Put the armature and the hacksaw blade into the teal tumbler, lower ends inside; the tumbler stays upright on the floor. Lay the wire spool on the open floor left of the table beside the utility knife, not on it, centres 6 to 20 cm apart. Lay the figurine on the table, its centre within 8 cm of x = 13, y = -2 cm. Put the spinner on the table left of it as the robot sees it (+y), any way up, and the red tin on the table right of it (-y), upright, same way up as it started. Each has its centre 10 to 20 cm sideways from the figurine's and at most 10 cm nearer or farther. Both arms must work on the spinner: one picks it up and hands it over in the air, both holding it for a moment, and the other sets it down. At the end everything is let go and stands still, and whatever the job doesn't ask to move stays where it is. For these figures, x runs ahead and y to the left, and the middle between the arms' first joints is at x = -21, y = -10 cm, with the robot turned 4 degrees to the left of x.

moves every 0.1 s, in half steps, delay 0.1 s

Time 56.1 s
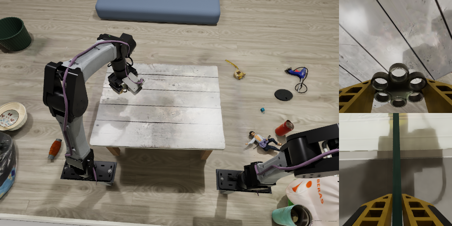C563 R641660246497571429600498493012 L454685378500600500437500422060

R493506497501498508490
R489502498501498508490
R487500498502498510490
R487500498502498510490
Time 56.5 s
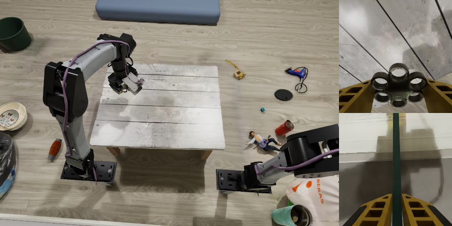C563 R642661246498571429600496494012 L454685378500600500437500422060

R485500499502498510490
R485500499502498510490
R488500500501498508490
R490500502501500506490
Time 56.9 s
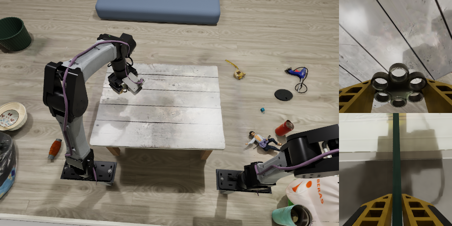C563 R641661246497571429600499494012 L454685378500600500437500422060

R494500501
hold
hold
hold
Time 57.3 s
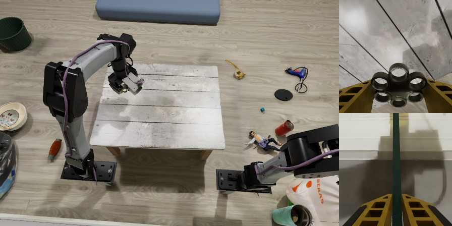C563 R640661246495571430600501495012 L454685378500600500437500422060

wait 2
R504512501 L500518500500494500490
R508522500501500496490 L500536502500488500490
R508540500 L500558500500480500490
R510554498501500494490 L497576496498474500490
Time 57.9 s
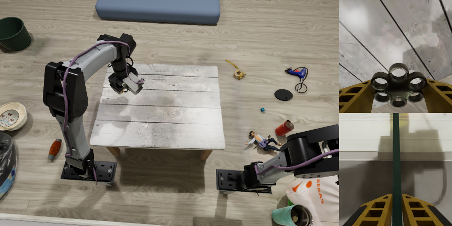C563 R640663246495571430600501495012 L454688378500600501441501419060

R512560498501500494490 L498576498498474500490
R514560497501500494490 L501568504500478498490
R515556495501500494490 L501558506502484498490
R515556493 L503556504504490497490
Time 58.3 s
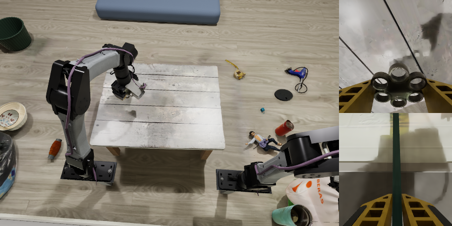C563 R639671245495571430600501494012 L454698378500600499450499414060

R513552491 L502552502
R513550491 L502548500
R513548491 L502538502
R513548493 L502532500
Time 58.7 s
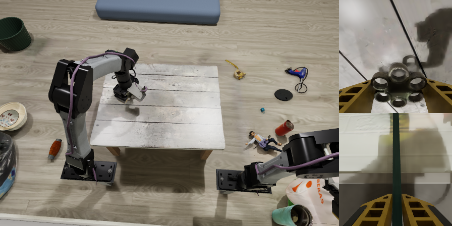C563 R639678244495571430600500493012 L454705378500600500452500412060

R511548496 L500524498
R512548498 L499520494
R512550500 L499516492
R512550500 L498514490
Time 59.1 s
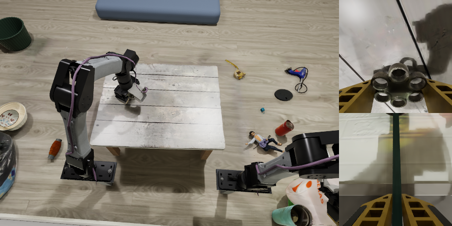C563 R639684243495571430600500493012 L455706379501600502452502412060

R510554500 L498514490496500501520
R510556500 L498512488496500501520
R512564500499498496490 L498510490496500501515
R512570500 L499508492
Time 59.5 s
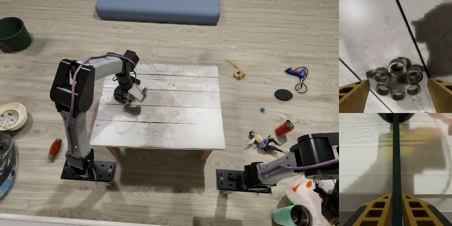C563 R639692243495571430600501494012 L454707378500600501452501412077

R512574500501498494490 L499504496
R512572500501498494490
R515570501501498494490 L500490498
R515570501501498494490 L500478500
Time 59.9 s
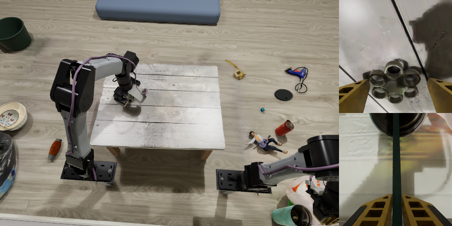C563 R639703243495571430600501494012 L454708378500600500452500412077

R511566502 L485460497500496500500
R508560500 L471440495500492500500
R508546500499498496490 L442420493502482500500
R506538501 L415402492504474497500
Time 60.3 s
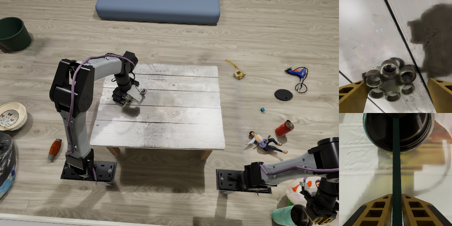C563 R639711243495571430600501494012 L451706376499600497455497411077

R504528501500498500490 L401396482506470497500
R500522502 L396404467504468499500
R500516502500498502524 L409422452500474500500
R500512502500498500524 L421434448496476501500
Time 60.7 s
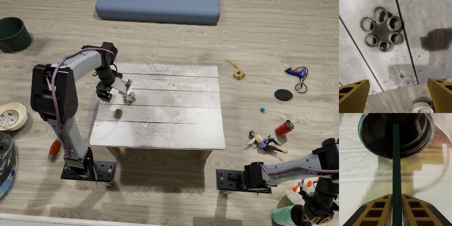C563 R640714243495571429600500494016 L434692375500600501471501404077

R500510502500498500518 L442448454496482501500
R498510502 L456456462498486500500
R498510502 L474468470498492500500
R496508503 L483472477
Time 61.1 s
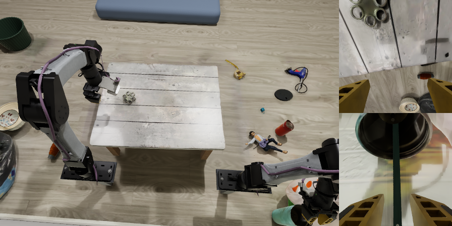C563 R640714243496571429600500494034 L426687370500600500480500402077

R498506502 L491478485
L494478489
L494478491
L494478491
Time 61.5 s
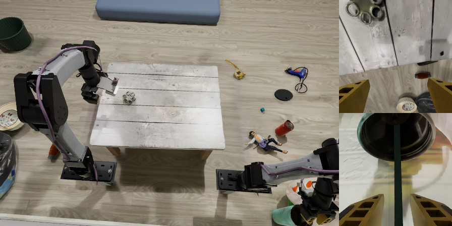C563 R640715243496571429600500494034 L426687369500600498481498402077

L494480491
L495478493
L497482493
L499490494
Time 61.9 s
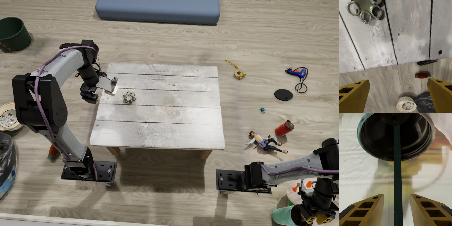C563 R640715243496571429600500494034 L425685369500600500481500402078

L500496498
hold
hold
hold
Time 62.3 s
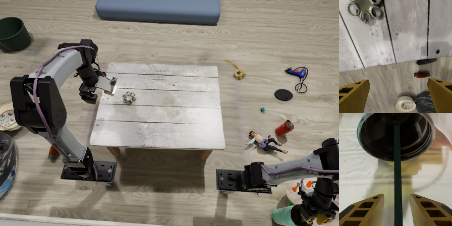C563 R639715243496571429600500494034 L425684368500600499481499402078

hold
R500494510
R500488520
R502476542
R505464558
R509458580504500497505
R508458594507498495505
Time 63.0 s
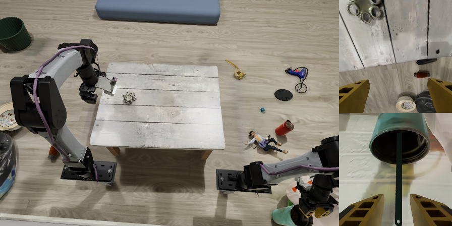C563 R640713252497571429600503498036 L425684368500600499481499402078

R501486612519486494517
R495514623530478496515
R492546630540466496525
R491568636546456497518
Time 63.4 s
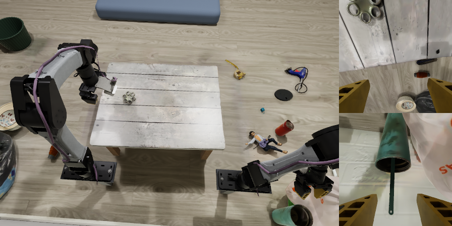C563 R640715270506577436599503513061 L425684368500600499481499402078

R501578642552448496525
R515580652556442493517
R524582660556436493516
R523586665556432493508
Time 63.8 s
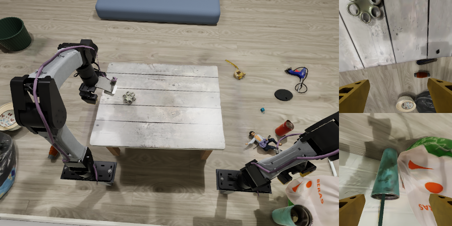C563 R637727290520589458591499542090 L425684368500600499481499402078

R520584667554430496505
R520578671554430494500
R521568675553430492500
R517562674553432492500
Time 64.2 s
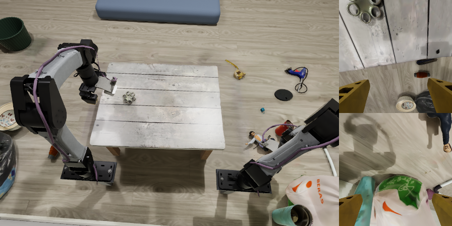C563 R636742311527595485571491570094 L425684368500600499481499402078

R515548664549438491500
R515536654547444491500
R514520630539456491500
R510512606533466494500
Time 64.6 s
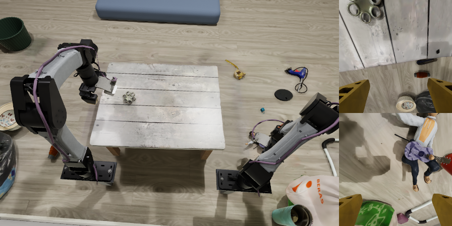C563 R635751329528596509549478584094 L425684368500600500481500402078

R508504576526476495500
R507500556520484496500
R507496539516490497500
R506494533512494498500
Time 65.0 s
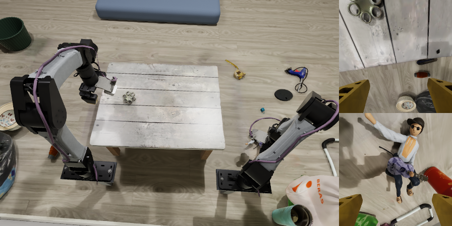C563 R635753335528594518541472587094 L425684368500600500481500402078

R508494529512496498500
R505494528510496498500
R505494526510496500500
R504494524510496500500
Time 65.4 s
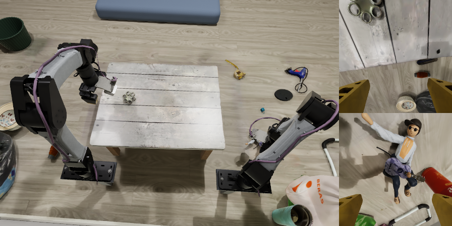C563 R635752336528594519540470587094 L425684368500600500481500402078

R504496522508498500500
R503496514506498499500
R501498508
hold
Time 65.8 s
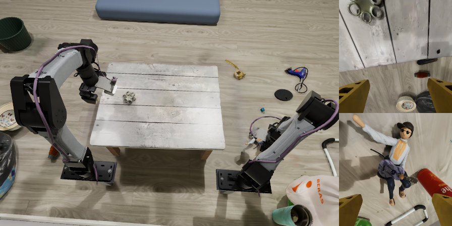C563 R636752339529593523539467586094 L425684368500600500481500402078

hold
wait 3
R502512500
R504522501
R509538506
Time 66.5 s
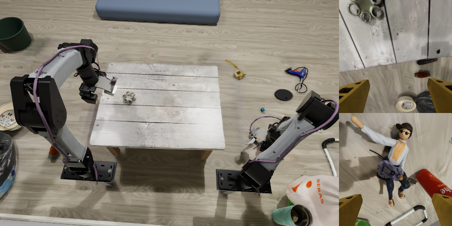C563 R635753339528593523539468586094 L425684368500600500481500402078

R516544511
R521550516
R523554516
R523554516
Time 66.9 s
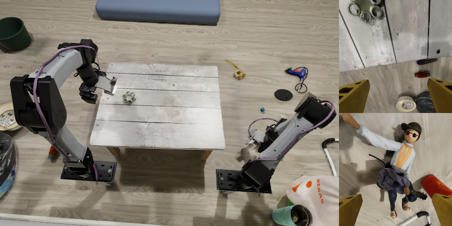C563 R637762341527594522539468587094 L425684368500600500481500402078

R521552514502498498500
R519542513
R516534511
R512524508
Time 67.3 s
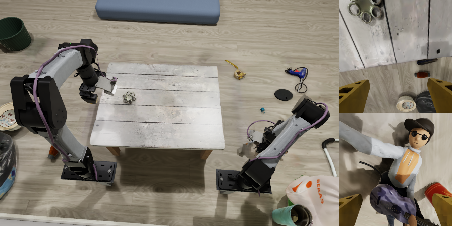C563 R639771343527593522538468587094 L425684368500600500481500402078

R509518504
R506512501
R506506501
R506504499502500500494
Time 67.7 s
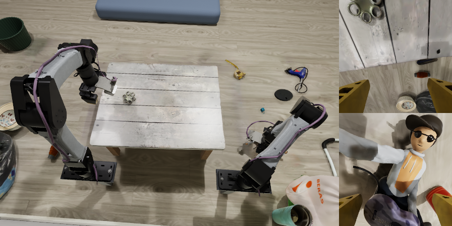C563 R640773344528593523537468587094 L425684368500600500481500402078

R506502499502500500494
R506500499502500500488
R506500497500502500488
R506500497500502500488
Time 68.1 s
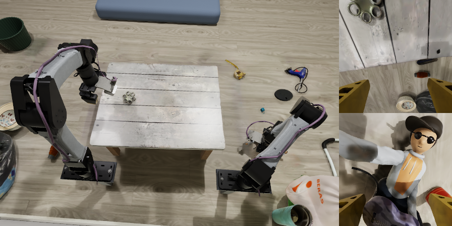C563 R640774344528593524537467587079 L425684368500600500481500402078

R506500497500502500488
R503500495500502500488
R502500498500500500488
R500500498498500500494
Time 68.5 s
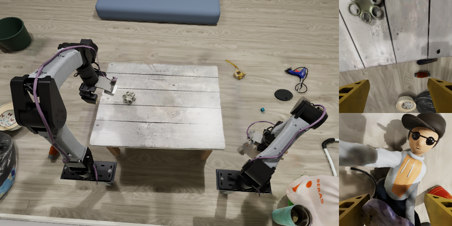C563 R640773344528593524537467587072 L425684368500600500481500402078

R500500498498500500494
R500500498498500500494
R500500498498500500504
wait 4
R500492498
R500484498
R500462498
R500440498
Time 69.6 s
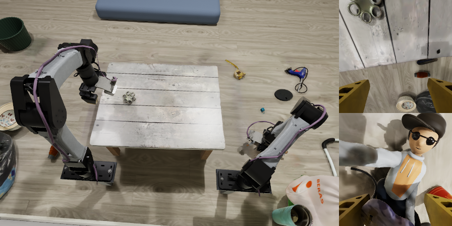C563 R639773343527594523537468587072 L425684368500600500481500402078

R507418505
R519406517507502493500
R522420520508502490500
R517442515507502493500
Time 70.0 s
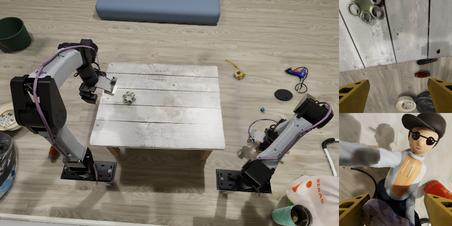C563 R639763342526594522538469587072 L425684368500600500481500402078

R510466508
R505478505
R510478508
R513476514505500493500
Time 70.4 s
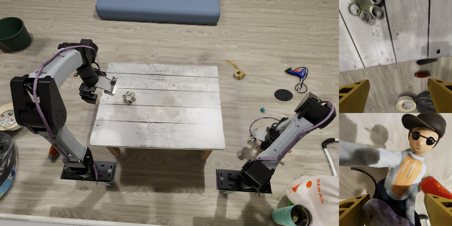C563 R638762342525595521538471588072 L425684368500600500481500402078

R515476515505500493500
R517476515507500493500
R515478515507500493500
R512484512505500495500
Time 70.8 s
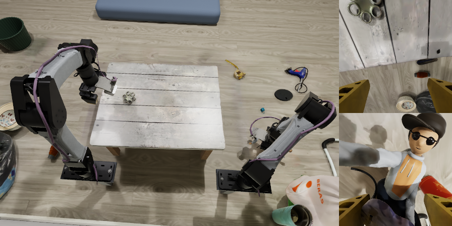C563 R639760343526594522537469587072 L425684368500600500481500402078

R507492507
R505496503
R503498504
hold
